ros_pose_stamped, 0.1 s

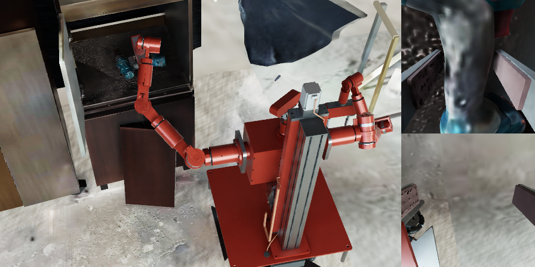R 368 -415 -338, 0 -1 -100, -1 -100 1, 94. L 631 529 29, 49 -1 -87, 87 12 48, 51. Base. Head 33 13. Camera -1480 658 2032, 63 -12 -77, -19 -98 0
right_pose: {position: {x: 0.3680, y: -0.4153, z: -0.3376}, orientation: {x: 1.000, y: -0.003, z: -0.002, w: 0.005}}
right_gripper: {position: 0.0940}
left_pose: {position: {x: 0.6310, y: 0.5292, z: 0.0292}, orientation: {x: 0.644, y: 0.723, z: 0.165, w: 0.190}}
left_gripper: {position: 0.0507}
base: {forward: 0.0000, left: 0.0000, turn_left: 0.000}
head: {pan: 0.574, tilt: 0.234}

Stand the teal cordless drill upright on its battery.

right_pose: {position: {x: 0.3679, y: -0.4153, z: -0.3376}, orientation: {x: 1.000, y: -0.003, z: -0.002, w: 0.005}}
left_pose: {position: {x: 0.6312, y: 0.5294, z: 0.0286}, orientation: {x: 0.644, y: 0.723, z: 0.165, w: 0.190}}
left_gripper: {position: 0.0092}
base: {forward: -0.0002, left: 0.0000, turn_left: 0.001}
head: {pan: 0.572, tilt: 0.234}
